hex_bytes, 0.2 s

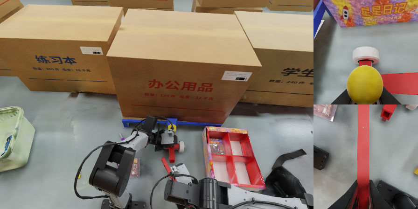R 99 699 116, -17 95 27, 91 5 41, 16. L 86 783 350, 78 63 7, -3 14 -99, 19. Camera 863, 1 79 62, 100 -1 0

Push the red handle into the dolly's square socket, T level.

7787B28DD74D7C2963FFF800800800800800800FFF
